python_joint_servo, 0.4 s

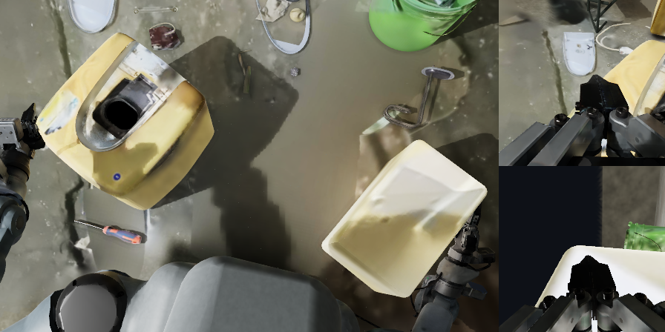R joints -72 66 39 39 101 -22 -80, 386 -511 254, 92 -4 40, 40 -2 -92, 0. L joints 149 -45 -85 -122 -72 -2 -7, 337 568 433, 88 24 -42, 26 -97 0, 0. Camera 104 17 1443, 20 5 -98, 23 -97 0
right.servo_j([-1.251, 1.157, 0.686, 0.685, 1.762, -0.388, -1.401])
right.gripper.move(0.000)
left.servo_j([2.603, -0.778, -1.483, -2.121, -1.261, -0.042, -0.130])
left.gripper.move(0.000)

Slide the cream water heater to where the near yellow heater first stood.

right.servo_j([-1.253, 1.149, 0.691, 0.676, 1.765, -0.394, -1.406])
